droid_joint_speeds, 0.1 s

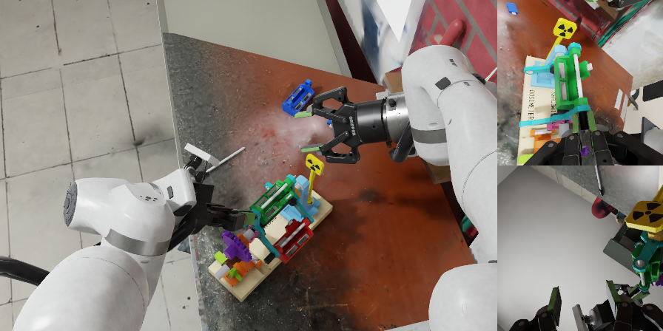R joints -29 1 13 -129 73 114 8, 572 -190 308, 37 80 -46, -74 -5 -67, 61. L joints -18 -1 3 -138 -73 127 83, 461 -51 230, 3 -80 -60, -70 -45 56, 12. Camera 2 62 1208, 50 -13 -86, -25 -97 0

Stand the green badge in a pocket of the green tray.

[0.03, 0.32, 0.01, 0.47, -0.42, -0.07, -0.29, 0.30, -0.18, -0.24, -0.20, -0.30, -0.25, 0.59, 0.33, 1.00]
